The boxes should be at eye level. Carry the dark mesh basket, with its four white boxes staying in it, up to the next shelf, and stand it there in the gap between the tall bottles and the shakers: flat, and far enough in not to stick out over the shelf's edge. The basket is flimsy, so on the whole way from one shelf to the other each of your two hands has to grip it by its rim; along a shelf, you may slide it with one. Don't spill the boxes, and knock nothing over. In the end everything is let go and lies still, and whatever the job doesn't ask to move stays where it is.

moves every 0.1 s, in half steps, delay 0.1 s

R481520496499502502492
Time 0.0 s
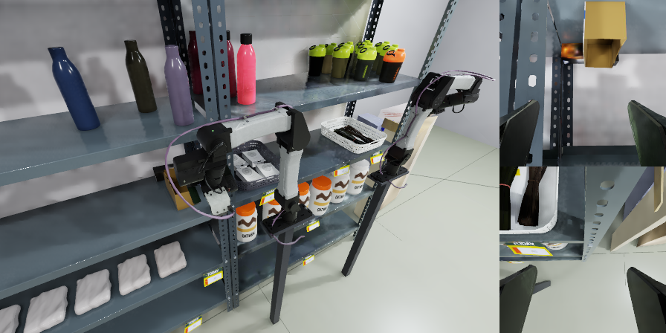C536 R720625544462554575589499546087 L460626403476588542412499452087

R462542490499504502492
R442554488497504501485
R436544491500506496490
R436538498502506492494
R455526502501506494500
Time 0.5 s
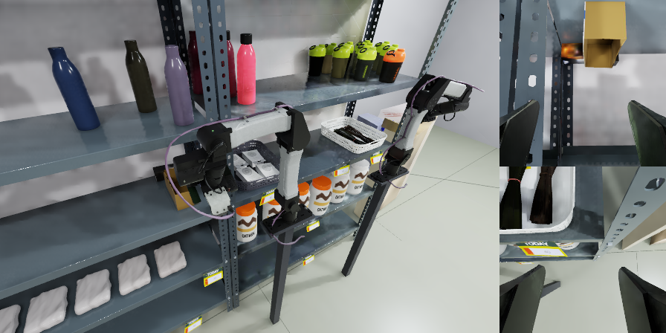C536 R708636540461555574590503544071 L460626403476588542412499452087

R455524506500504496491
R449524508500504496491
R430532506499502497494
R449520505
R450512511502504497490
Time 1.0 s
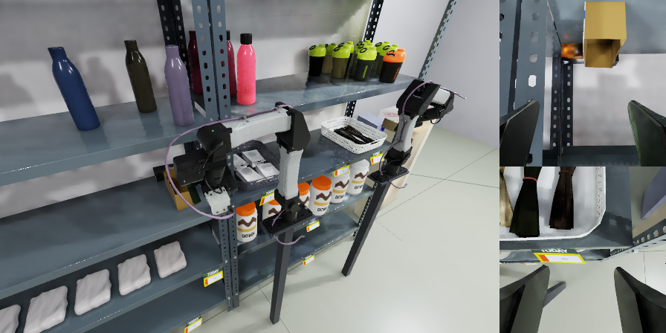C536 R695643540461556573589504545063 L460626403476588542412499452087

R445512512502502497490
R424514512502500497494
R446506510
R450500511504504498491
R446500513503504499491
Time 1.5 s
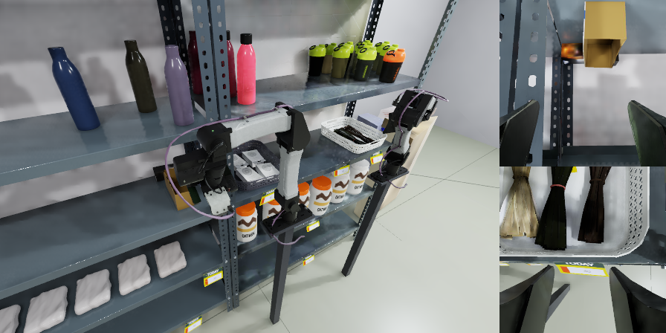C536 R682647541460557572588502547050 L460626403476588542412499452087

R425504510504500500494
R446498510
R450494511506506501500
R446494513508506502500
R428496509511500502500
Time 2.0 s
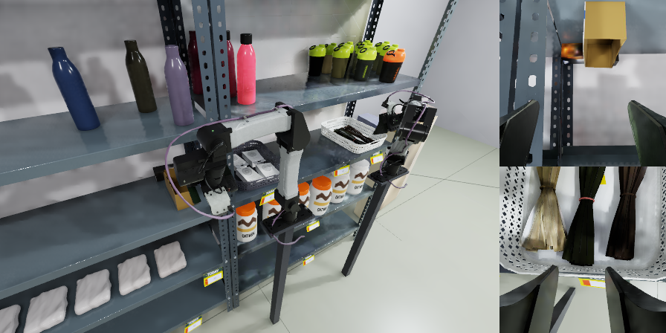C536 R666649540455557569585503553045 L460626403476588542412499452087

R450490511511504502500
R455486514511508504500
R448486514515510506500
R434490511515506506500
R430484510517508510500
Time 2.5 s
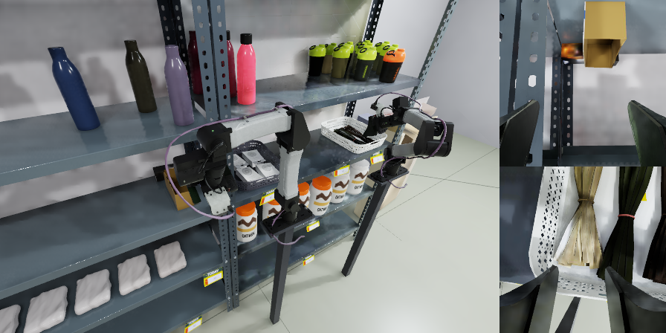C536 R650651536448555565579503561045 L460626403476588542412499452087

R434476518517512514500
R441478522516516516500
R440476521516518516500
R433470519517520519500
R432468518517518519500
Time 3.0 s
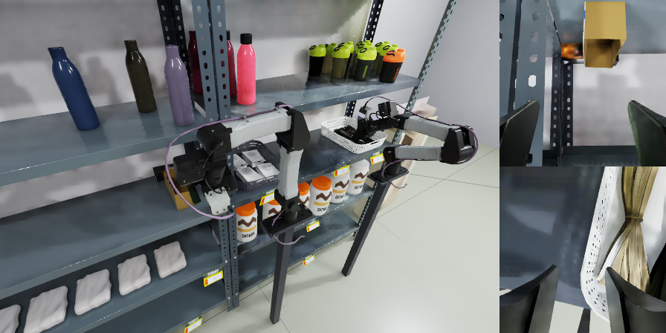C536 R634653532441552562575506566045 L460626403476588542412499452087

R433468517514522520500
R429472515511524518500
R423470509511524520500
R445464519511524520500
R443454518514526524500 L517502507500502500492
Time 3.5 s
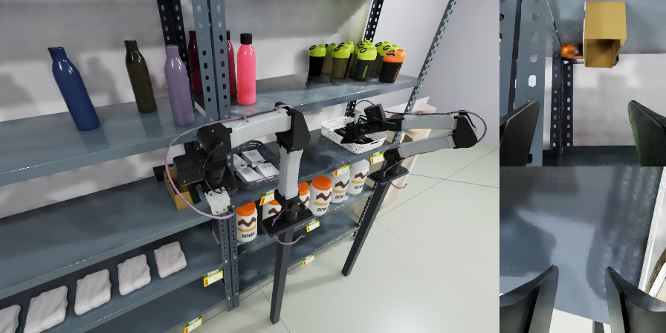C536 R620656527441554560574506567045 L460626403476588542412499452087

R435448513513526526500 L531504513498504499492
R411444498513520526500 L546506520497506501494
R426440508510522527500 L541496517495506504500
R421430512513524530500 L554492522493510508490
R414426508512526532500 L567496527494512506491
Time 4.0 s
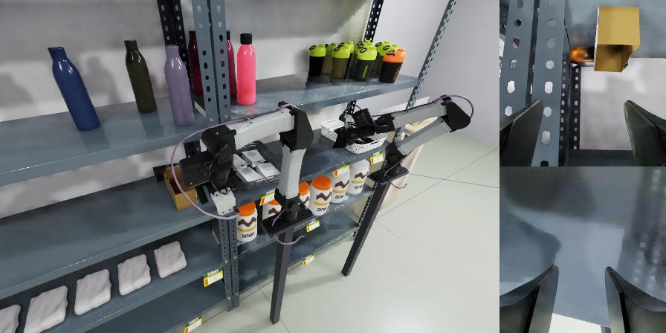C536 R610658523445555563578505563045 L465628406479588542411501454076

R397430494510522531500 L584504534495512504494
R418436502508520530500 L567500527495510504500
R420438503510522531500 L570502531496510502491
R416442498508522530500 L574506536497512501491
R397444487509520528500 L590512545500514500494
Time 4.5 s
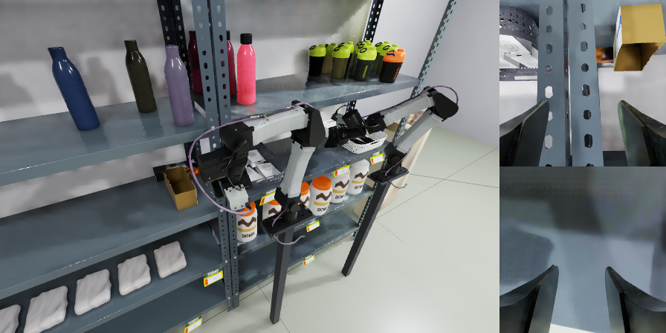C536 R597657519447553566580505560045 L477630412479589541408497460063

R416444493507520527500 L573504537500512500500
R418446494506520529500 L572506544502514501491
R416450493507522527500 L572510548503516502491
R402456485508520526500 L581516560505520503494
R421458489507518525500 L565508551505516503500
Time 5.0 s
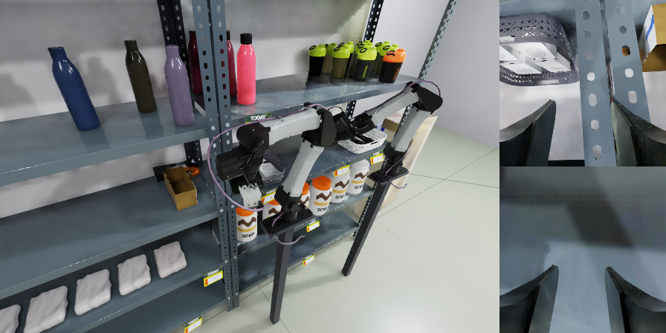C536 R581655514448550569582507557045 L489633419479589542406493467054

R424458491507518525500 L557506558509520505490
R421456489508520526500 L553506565515522506491
R404460482508518523500 L555510578517526510494
R427466486507516520500 L542500563517520510500
R433468489508518518500 L531494559520520514500
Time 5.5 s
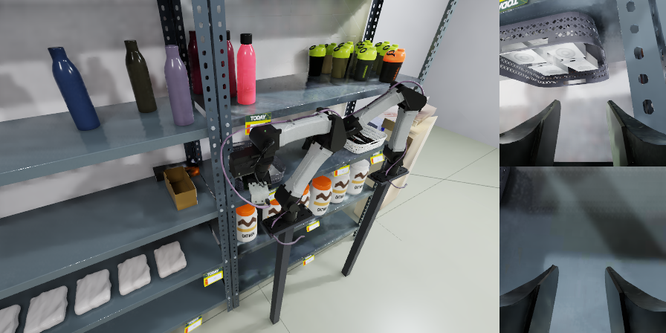C536 R565653509447545572583513554045 L499636429483587546402491481045

R433472489509518517500 L521492556523518513500
R416474482510518515500 L523496564525524517500
R437478485509516512500 L514492552521518516500
R441478487509516512500 L511488550522516517500
R439480486509518512500 L509486549525516517500
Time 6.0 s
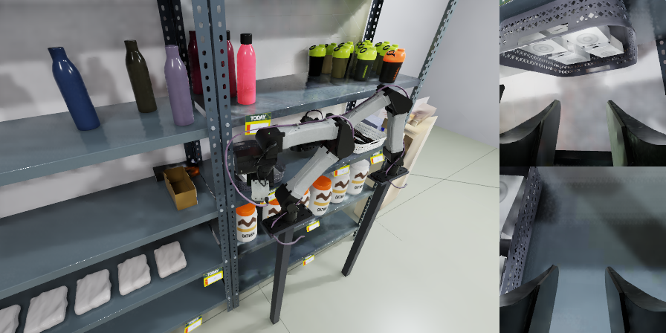C536 R552652505448541575585516550045 L504638438485582555401486494045

R425480482508518514500 L511488553526518515500
R440484484509514512500 L509486544524512514500
R454486487510514510500 L507484541523510513500
R464486491508514509500 L505482535521508512500
R459484490508514509500 L504482533520508509500
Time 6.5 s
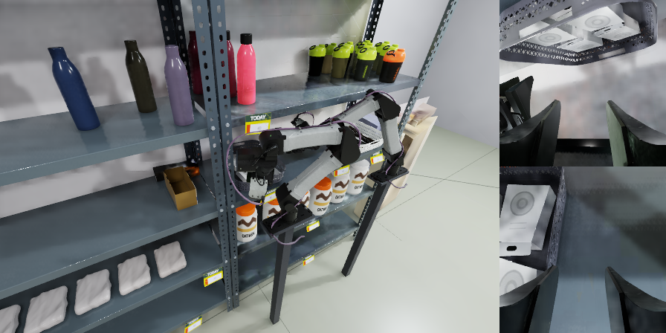C536 R539652501450537578586518547045 L506638444486576564402479504045

R467486490508512509500 L505484528520506509500
R474488492508512509500 L504484525519506506500
R480490495509512508500 L505484524517506507500
R481488496508512507500 L504484521515504506500
R481488496508512507500 L505484519516504504500
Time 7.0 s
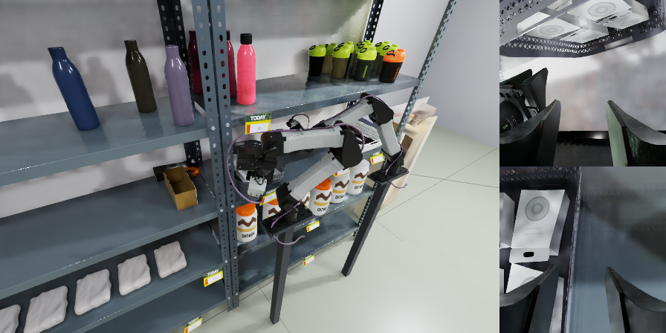C536 R533652499450535579587520545045 L507638447488572568403476507045

R482488495507510508500 L505486519516504504500
R482490495508510507500 L507484520516504504500
R489490496508510507500 L505486519514504504500
R492490498508510507500 L503484515513502505500
R498488499506508506500 L502484513512500503500
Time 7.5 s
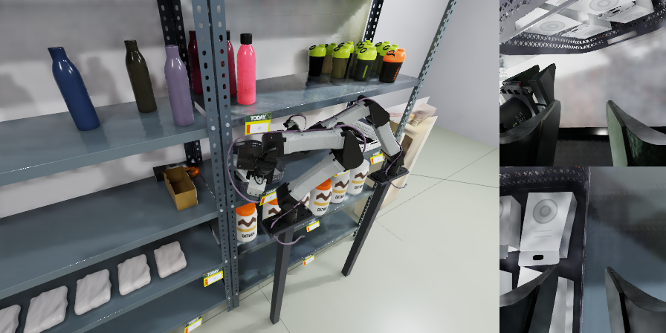C536 R530652498451534580587521544045 L508638449488571570404475509045

R498488499506508506500 L503486511511500502500
R498488499506508506500 L503486511511500502500
R498488499506508506500 L503486511511500502500
R497488501506508506500 L503486511511500502500
R497488501506508506500 L504486509511500502500
R497488501506508506500 L504486509511500502500
R497486501506508506500 L504486509511500502500
R497486501506508506500 L504486509511500502500
R498490499506506506500 L504486509511500502500
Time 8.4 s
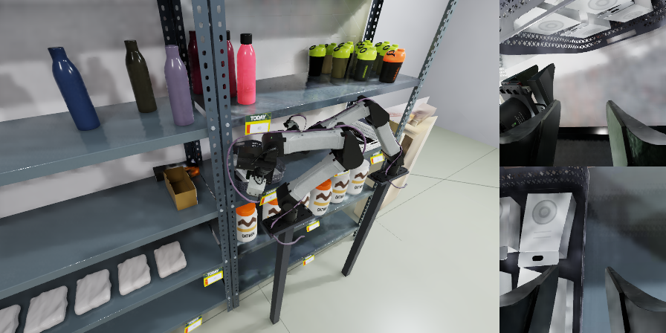C536 R530651498452534581587521544045 L508637449488570570404474509045

R500492500504506505500 L504488509509500501500
R500494500504506505500 L503492506506500501500
R500494500504506505500 L500496504
R500494500505506503500
R498496499505504503500
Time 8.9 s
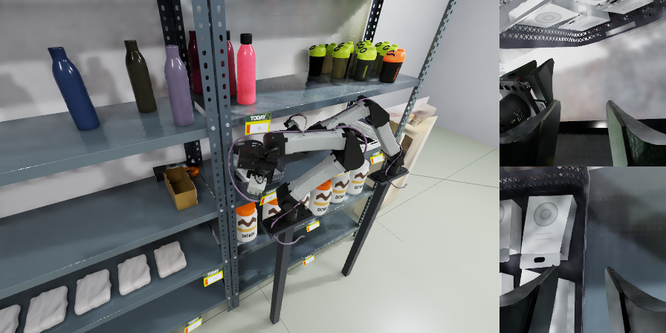C536 R530651498452533581588521543045 L508636450487567573404473508045

R498496499505504503500
R498496499505504503500
R498496499505504503500
R498496499505504503500
R498496499505504503500
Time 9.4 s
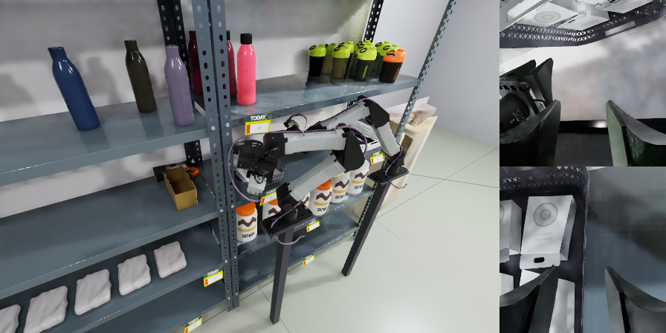C536 R530651498452533582588521543045 L508636450487567573404473508045

R498496499502504504500
R497492501
R496490500
R497492501
R497494501
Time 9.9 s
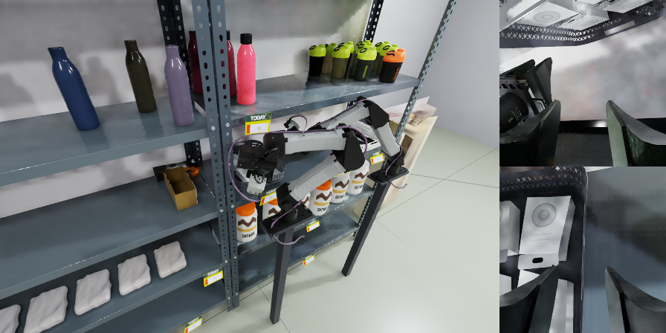C536 R530651498453531583588520542045 L508636450487567573404473507045

R497496501
R497496501
R494510503496500502500
R489524507493500500500
R484540512488500497500
R479550516483500497500
R477556517483500497500
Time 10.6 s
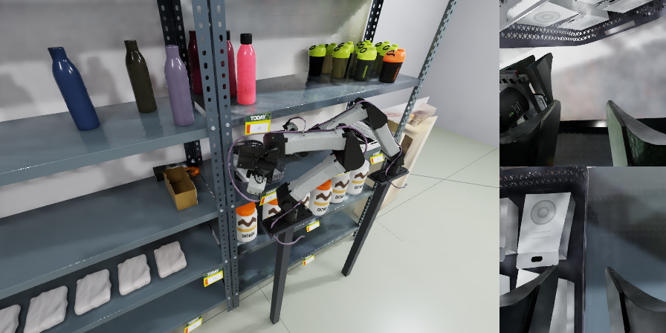C536 R529655498453533582588520542045 L508636450487567573404473507045

R481558521486500496500
R485556519490500497500
R487548511492498498500
R485532505492498502487
R484518504490498506487
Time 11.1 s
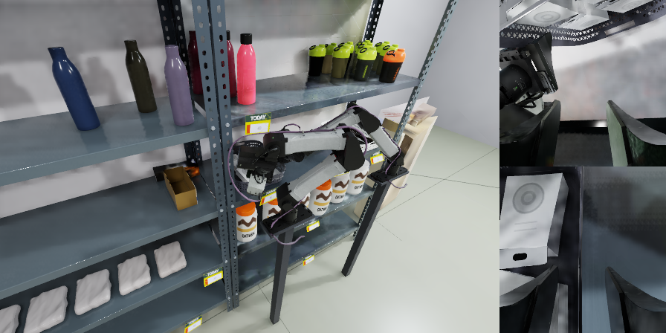C536 R527664500455536582590518541040 L508636450487567573404473507045

R486520504491498504461 L507500511507508504500
R488520505491498504468 L515500522511514509500
R488520505492498502484 L524498535520524518500
R493518505494496499500 L526492543525528524500
R502516508495494497500 L523490543529528530500
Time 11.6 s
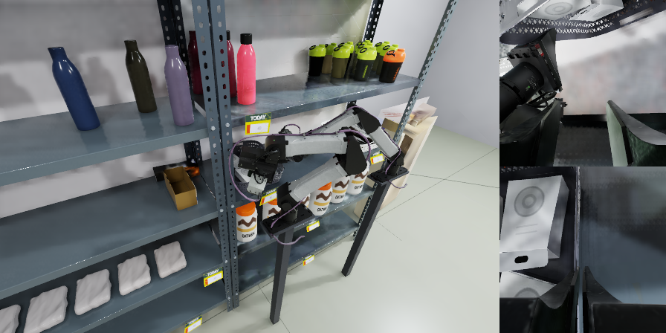C536 R526664500455536581589523539004 L513637455493561579407467517045

R512512511496494495500 L520488541529528533500
R533512519496492495497 L516488537529526538500
R556512527497488494498 L515488534530526540500
R579510539498484492498 L512488528527522541500
R589508546499480490498 L508486523524520539500
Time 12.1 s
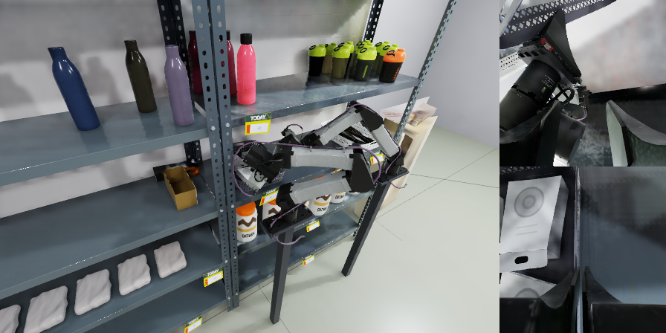C536 R531664501451536579587525543004 L520639461499547589421446528045

R585508549498480492498 L504484521520516537500
R581506549498474492498 L505488519519516536500
R580506546497468494498 L506490517519514536500
R584504543497464494498 L506490517518514538500
R559504529499470495498 L499488513514508529500
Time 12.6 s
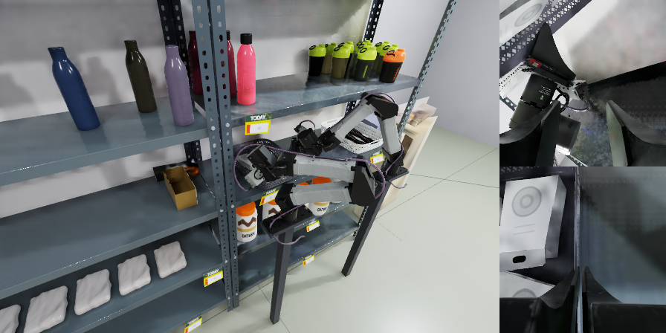C536 R548664511443537573582523552004 L524639464503537593436430530045

R555504525499464495498 L501486514513508533500
R560502523499454495498 L504490516515510538500
R564502521499454495498 L504492516513510537500
R564502521499448495498 L504494521513508542500
R558502512500442496498 L502492524515506550500
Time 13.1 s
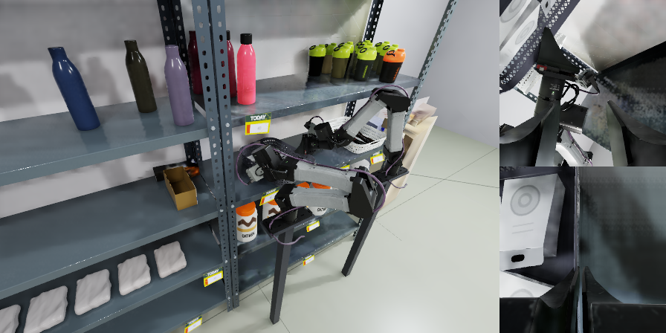C536 R560664518432538563573524565004 L529639466509531595451419531045

R564502509500434496498 L507492527518508557500
R564500505500428496498 L504490530521504560500
R568500502500424496498 L500484532523502564500
R574500496501420498498 L502480533527500566500
R578500492503422499498 L496476535528496564500
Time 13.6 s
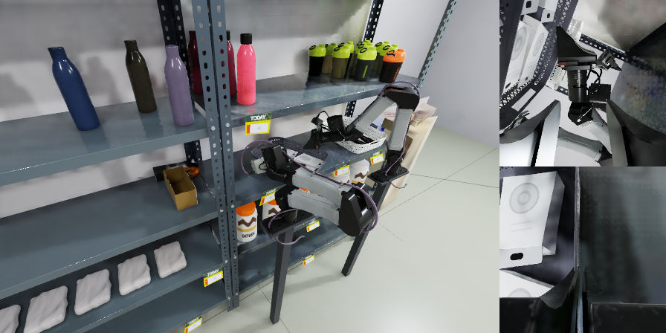C536 R574664529418539542553524582004 L539640470518526595479407529045

R580500486503424499498 L494476534527494562500
R568500474502432501498 L487474531526490554500
R571500474502436501498 L487474534528490555500
R578500476502438501498 L491476536529490558500
R565500471500448500497 L488476532526490547500
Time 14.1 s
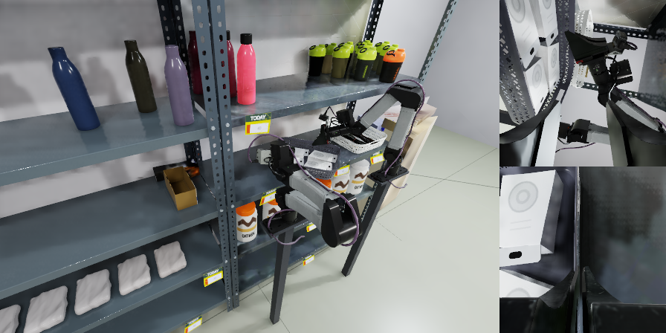C536 R587664536410539519530524593004 L545639473521520596508402519045

R553498468500456500498 L486478536525488549500
R541498468500462500498 L488482541525488553500
R532498468500468500498 L497486545525492561500
R525498468501474503497 L498486547526492563500
R516498468501480503498 L487484550527490566500
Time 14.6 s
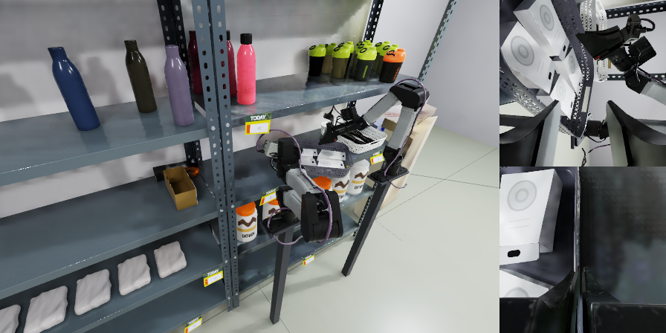C536 R593664537408540507517524596004 L552641477525520595534407511045

R515498470501482503498 L483480555528490567500
R514498471500484500498 L477476560528490567500
R514498471500484500498 L477466565528492567500
R513498473500486500498 L472456576529496565500
R513498473499486502498 L467444585531498566500
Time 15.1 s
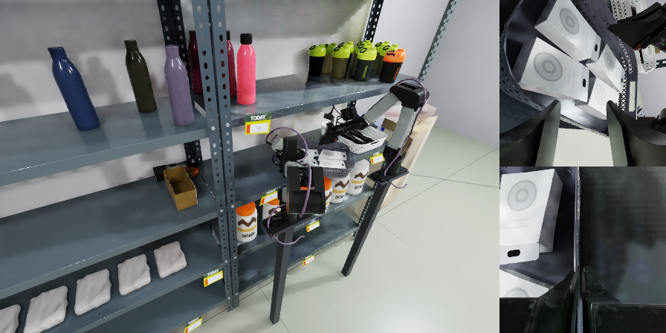C536 R593664536408540506516523596004 L555650482524529593565424507045

R513496473501486503498 L460446597529500565500
R513498473499486502498 L456454601527502566500
R513498473499486502498 L451460606524502562500
R513498473499486502498 L449460600525504556500
R513498473499486502498 L447462592525502549500
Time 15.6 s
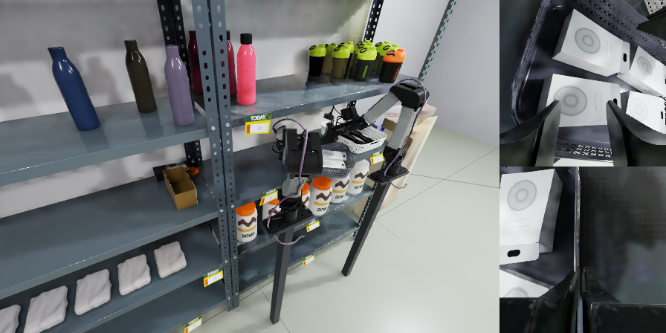C536 R593664536408540506516523596004 L551653496522537590586449500045

R513498473499486502498 L452462579523502541500
R512498475499488502498 L462462570521502535500
R508498477499490502498 L468462564520502530500
R505498482499492502497 L469464558520502525500
R504498486 L469464554519500523500
